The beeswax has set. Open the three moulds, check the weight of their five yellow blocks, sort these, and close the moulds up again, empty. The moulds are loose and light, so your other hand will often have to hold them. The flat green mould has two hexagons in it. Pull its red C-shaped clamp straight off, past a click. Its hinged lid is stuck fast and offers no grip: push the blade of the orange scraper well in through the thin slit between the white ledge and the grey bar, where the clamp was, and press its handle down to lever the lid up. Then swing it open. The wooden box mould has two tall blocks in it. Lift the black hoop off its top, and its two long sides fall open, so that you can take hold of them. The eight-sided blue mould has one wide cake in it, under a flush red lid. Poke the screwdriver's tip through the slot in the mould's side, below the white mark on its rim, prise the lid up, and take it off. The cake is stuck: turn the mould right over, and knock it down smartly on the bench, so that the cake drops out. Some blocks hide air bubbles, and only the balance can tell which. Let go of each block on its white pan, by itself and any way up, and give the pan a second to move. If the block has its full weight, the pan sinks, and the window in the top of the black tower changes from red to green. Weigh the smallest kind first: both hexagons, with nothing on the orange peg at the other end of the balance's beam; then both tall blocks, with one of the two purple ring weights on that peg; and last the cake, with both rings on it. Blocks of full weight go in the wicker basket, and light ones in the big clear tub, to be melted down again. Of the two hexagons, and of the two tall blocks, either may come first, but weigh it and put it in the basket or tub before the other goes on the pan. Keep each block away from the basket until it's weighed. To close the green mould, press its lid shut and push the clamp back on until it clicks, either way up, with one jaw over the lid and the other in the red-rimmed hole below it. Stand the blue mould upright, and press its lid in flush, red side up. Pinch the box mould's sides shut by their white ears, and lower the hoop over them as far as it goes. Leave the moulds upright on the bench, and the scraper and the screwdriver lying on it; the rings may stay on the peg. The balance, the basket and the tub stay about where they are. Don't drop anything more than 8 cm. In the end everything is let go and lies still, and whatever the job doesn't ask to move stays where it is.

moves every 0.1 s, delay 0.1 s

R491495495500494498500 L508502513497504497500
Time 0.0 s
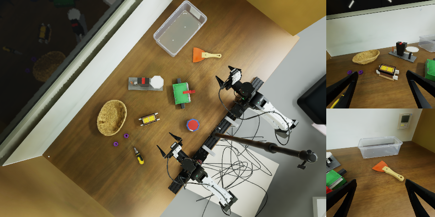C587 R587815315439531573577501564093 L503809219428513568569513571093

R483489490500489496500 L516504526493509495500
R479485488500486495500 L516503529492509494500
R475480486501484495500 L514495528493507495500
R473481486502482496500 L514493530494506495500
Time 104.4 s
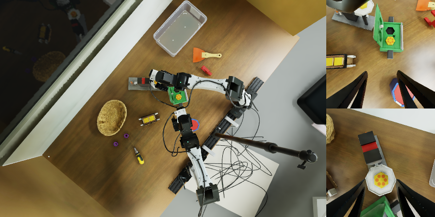C587 R493821302448584517532500595057 L526823252484583553596500529057

R500504500
R500504500
R500512501499500496500
R499518503498500493500
R498523504498500492500
R499521503498500494500
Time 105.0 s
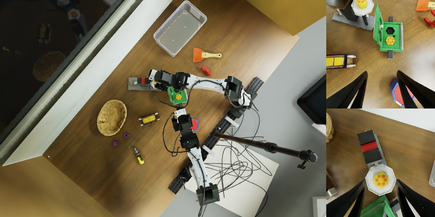C587 R493822302450585517532500595057 L526823252484583553596500529057

R500518503499500496500
R501514503
R501514503500500497500
R501516503499500496500
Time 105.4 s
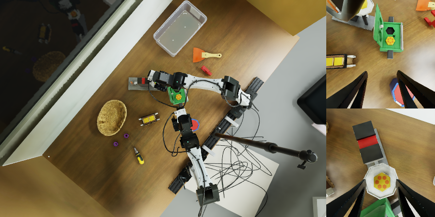C587 R492826301454588515531500595057 L526823252484583553596500529057

R501519504499500496500
R502519503499500496500
R502515503500500497500
R502511504
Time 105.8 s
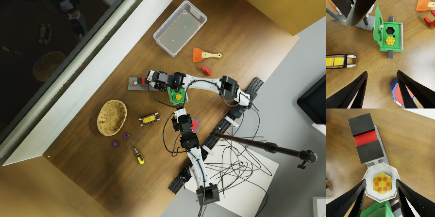C587 R492829301456589514531500595057 L526823252484583553596500529057

R502510504
R502510503
R502510503
R502510503
R502509503
R502507502
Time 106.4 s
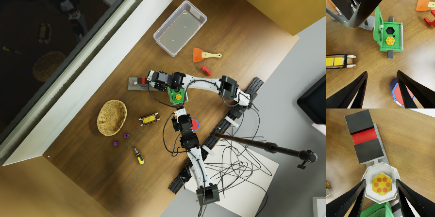C587 R492830302457589514532500595057 L526823252484583553596500529057

R501504501
R501502500
R501502500
R501503499
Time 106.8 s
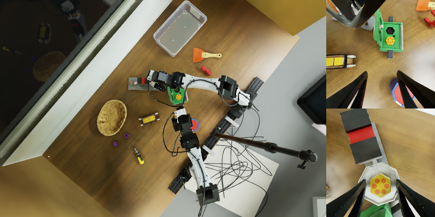C587 R493831302457589514532500595057 L526823252484583553596500529057

R501503500
R502502500
R502503499
R502502499
R501501500
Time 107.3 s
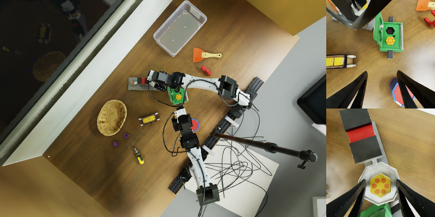C587 R493832302458589514531500595057 L526823252484583553596500529057

hold
hold
R500500500500500500460
R500500500500500500460
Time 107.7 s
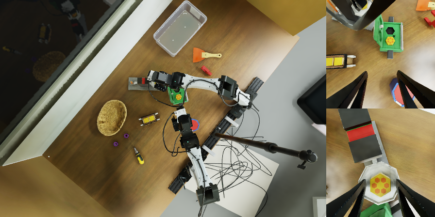C587 R493832302458589514531500595047 L526823252484583553596500529057

R500500500500500500463
R500500500500500500467
R500500500500500500467
R500500500500500500467
